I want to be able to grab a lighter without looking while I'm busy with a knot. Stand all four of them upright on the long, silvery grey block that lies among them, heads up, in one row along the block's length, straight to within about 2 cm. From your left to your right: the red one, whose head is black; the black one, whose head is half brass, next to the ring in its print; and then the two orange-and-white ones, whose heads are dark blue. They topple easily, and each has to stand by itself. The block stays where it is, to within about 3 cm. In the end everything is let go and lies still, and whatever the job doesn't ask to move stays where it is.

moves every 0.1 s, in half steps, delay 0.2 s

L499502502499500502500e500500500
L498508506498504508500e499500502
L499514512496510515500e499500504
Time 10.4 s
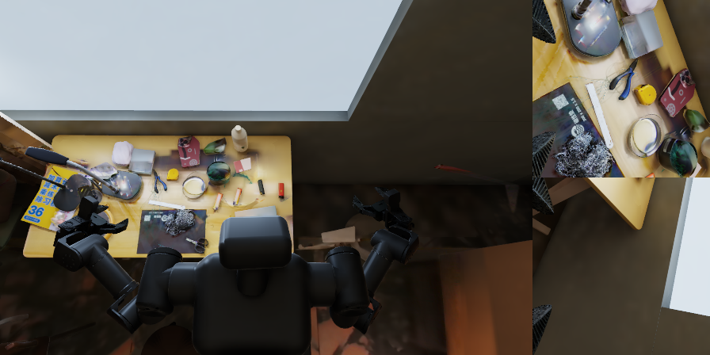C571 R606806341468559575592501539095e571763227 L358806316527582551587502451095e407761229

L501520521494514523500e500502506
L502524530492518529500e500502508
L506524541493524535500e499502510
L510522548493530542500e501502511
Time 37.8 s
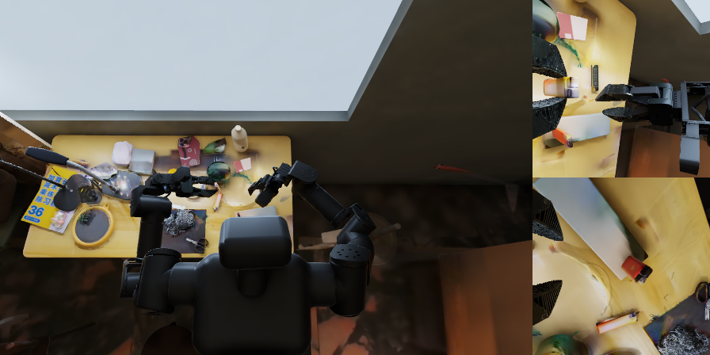C571 R493830337462592492419470550047e577752285 L455800339577563514518500402022e407762245

R509508527529476485500
R511508530531478486500
R510510525529478485500
R510512523529478483500
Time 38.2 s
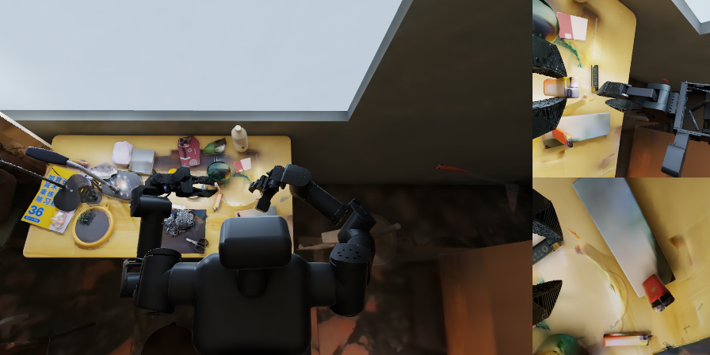C571 R495833343473596507409472530047e577751287 L455800339577563514518500402022e407762245

R508512523529476483500
R507514521529476485500
R507516521529478485500
R508518517529478483500
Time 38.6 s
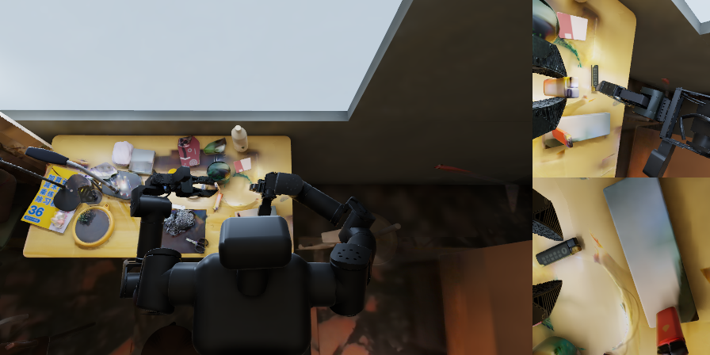C571 R498836348482595524403479509047e577750288 L455800339577563514518500402022e407762245

R505518514526480486500
R502518509522482489500
R502514507517486490500
R499508502510492494500
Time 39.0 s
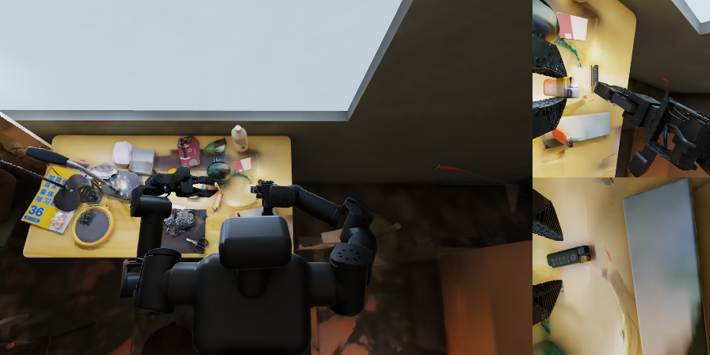C571 R499840351487591540401490492047e578750287 L455800339577563514518500402022e407762245

R498506501507492496500
R497508503512490495500
R497510503512490493500
R498512501512490493500
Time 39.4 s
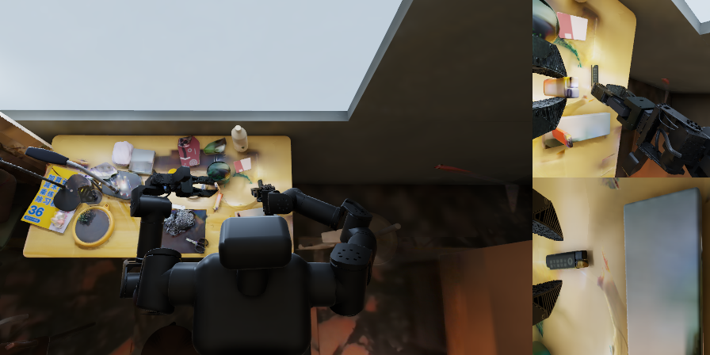C571 R500842352489588547401496484047e577751287 L455800339577563514518500402022e407762245

R496510499510492494500
R499508498
R497504497
hold
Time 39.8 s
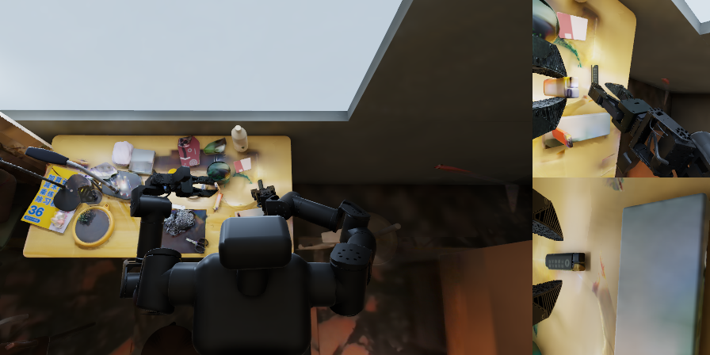C571 R500844352490585552402501479047e577751286 L455800339577563514518500402022e407762245

hold
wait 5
R501504502500502500500
R501510502500506500500
R501512502500508500500
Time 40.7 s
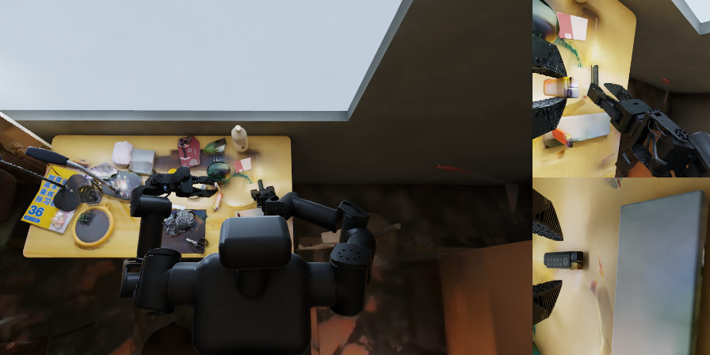C571 R500844352490585552402501480047e576752286 L455800339577563514518500402022e407762245

R500506500
R502506501
R501510502
R501512502
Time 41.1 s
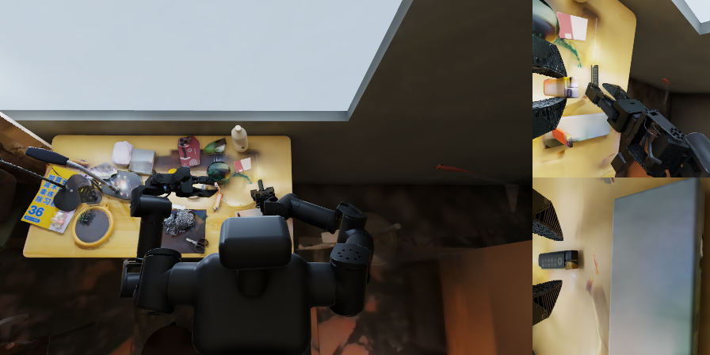C571 R500846352492585552401501483047e575753286 L455800339577563514518500402022e407762245

R500508500
R500504500500500500461
R500500500500500500461
R500500500500500500470
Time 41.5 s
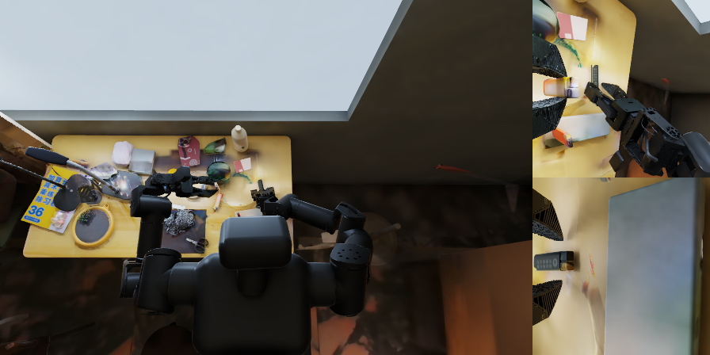C571 R500848353492585552401501483039e574753285 L455800339577563514518500402022e407762245

R504502499500500500487
R504502499500500500488
R504502499500500500488
R500500500500500500488
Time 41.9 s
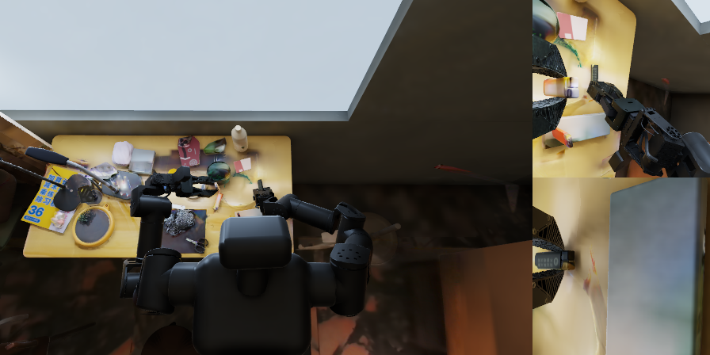C571 R499847353491585552401500483021e574753285 L455800339577563514518500402022e407762245

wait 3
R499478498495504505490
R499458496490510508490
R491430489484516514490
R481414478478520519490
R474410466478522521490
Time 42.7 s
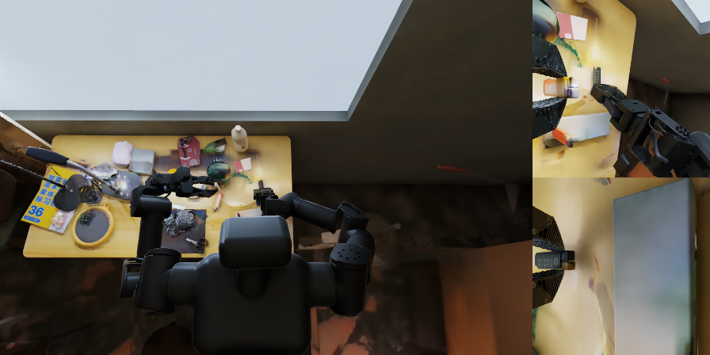C571 R500841350491589545401494490020e577752285 L455800339577563514518500402022e407762245

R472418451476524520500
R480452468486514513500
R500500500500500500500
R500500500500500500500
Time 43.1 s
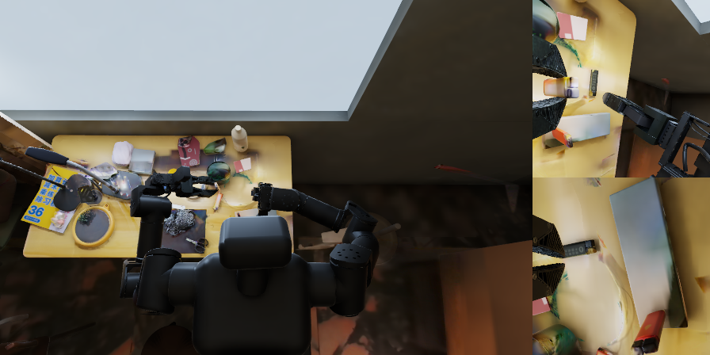C571 R495827342485593533402482506007e580751284 L455800339577563514518500402022e407762245

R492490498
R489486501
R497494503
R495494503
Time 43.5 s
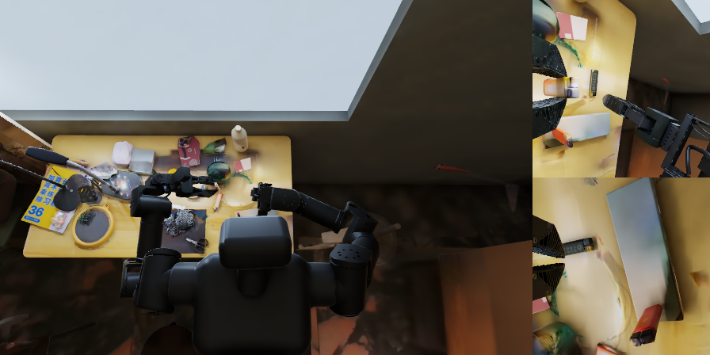C571 R495827342486593533402483506007e580752284 L455800339577563514518500402022e407762245

R501508511507498498540
R507522521512494493540
R511538522516492488532
R509538521518492486514
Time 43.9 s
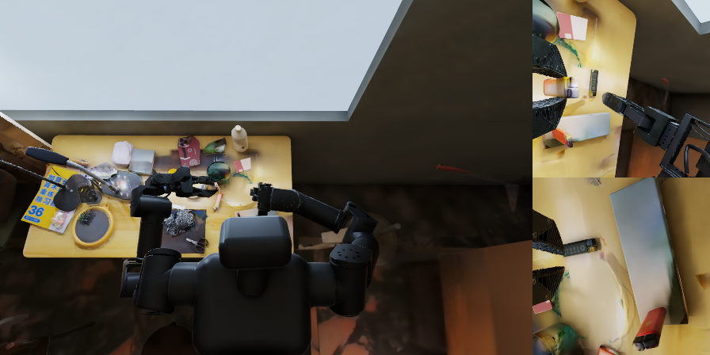C571 R496830344487592536401485504034e580752284 L455800339577563514518500402022e407762245

R506534516515494490500
R500520508507496496500
R499518504507496496500
R498518508510496494500
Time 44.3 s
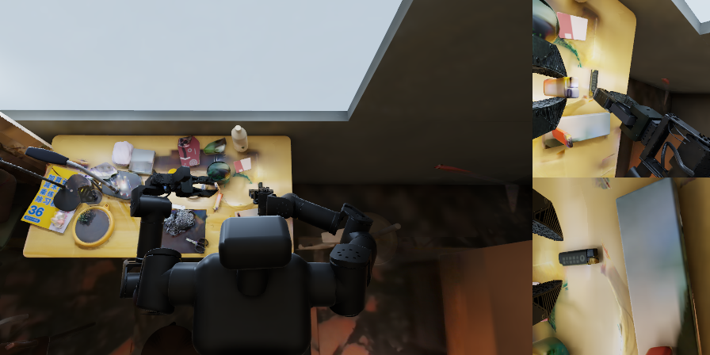C571 R499836347493589545400493498047e578753283 L455800339577563514518500402022e407762245

R499520502505496495500
R497516503505496497500
R499512504505498497500
R498512501505498497500
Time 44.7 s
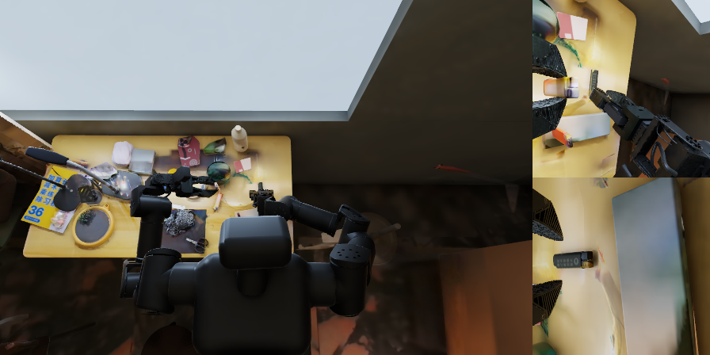C571 R499840348495587550400497495047e576754283 L455800339577563514518500402022e407762245

R497510503505498497500
R497512503505498497500
R495508503
R496504499
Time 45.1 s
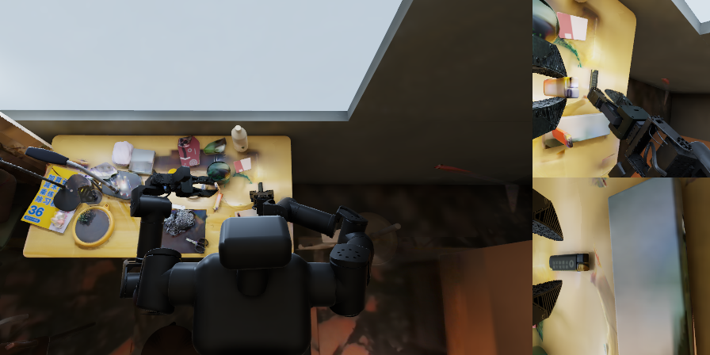C571 R500842349497585553400499494047e575755283 L455800339577563514518500402022e407762245

R496500501
R496498501
hold
R496498501
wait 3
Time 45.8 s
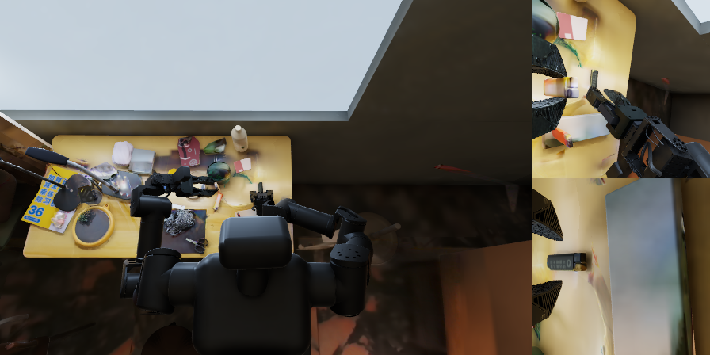C571 R499843349496585553400500494047e574755283 L455800339577563514518500402022e407762245

hold
R499502502
R498506501
R499510504501502498500
R499512502
R500512500
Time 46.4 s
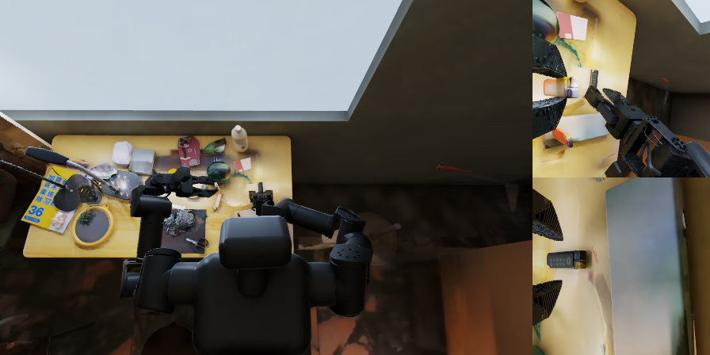C571 R499844349496585553400499494047e574755283 L455800339577563514518500402022e407762245

R502514499
R502514501
R502512499
R502506499500502500461
